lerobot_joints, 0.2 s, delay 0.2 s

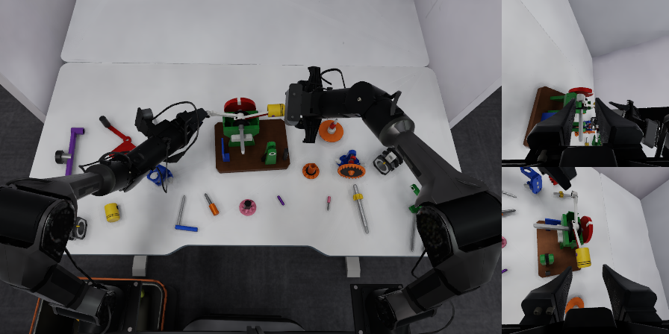R joints 18 104 -78 34 37 -101, 432 -97 190, 43 51 -74, 88 -4 47, 53. L joints -10 103 -39 35 -49 -91, 410 121 168, 75 -60 -26, 1 -38 92, 32. Camera -1 3 849, 39 -1 -92, 1 -100 2
{"right_j1.pos": 17.6, "right_j2.pos": 104.2, "right_j3.pos": -78.5, "right_j4.pos": 34.3, "right_j5.pos": 37.5, "right_j6.pos": -101.3, "right_grip.pos": 53, "left_j1.pos": -9.7, "left_j2.pos": 103.4, "left_j3.pos": -38.6, "left_j4.pos": 35.1, "left_j5.pos": -49.4, "left_j6.pos": -90.8, "left_grip.pos": 33}

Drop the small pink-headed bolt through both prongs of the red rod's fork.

{"right_j1.pos": 17.4, "right_j2.pos": 102.3, "right_j3.pos": -74.2, "right_j4.pos": 27.0, "right_j5.pos": 39.0, "right_j6.pos": -75.9, "right_grip.pos": 54, "left_j1.pos": -24.2, "left_j2.pos": 90.5, "left_j3.pos": -34.9, "left_j4.pos": 0.1, "left_j5.pos": -28.9, "left_j6.pos": -54.2, "left_grip.pos": 33}
